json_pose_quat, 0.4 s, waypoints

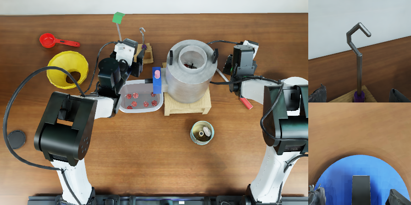R 513 -275 37, 70 -26 -66, -34 -94 1, 41. L 508 106 140, 91 -37 -19, -38 -93 1, 55. Camera 30 33 898, 35 1 -94, 1 -100 -1
{"right": {"position": [0.513, -0.275, 0.037], "rotation": [0.074, 0.898, -0.157, 0.404], "gripper": 0.041}, "left": {"position": [0.508, 0.106, 0.140], "rotation": [0.128, 0.757, -0.145, 0.624], "gripper": 0.055}}

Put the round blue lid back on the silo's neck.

{"right": {"position": [0.513, -0.275, 0.036], "rotation": [0.075, 0.898, -0.159, 0.404], "gripper": 0.037}, "left": {"position": [0.508, 0.105, 0.143], "rotation": [0.127, 0.756, -0.146, 0.625]}}
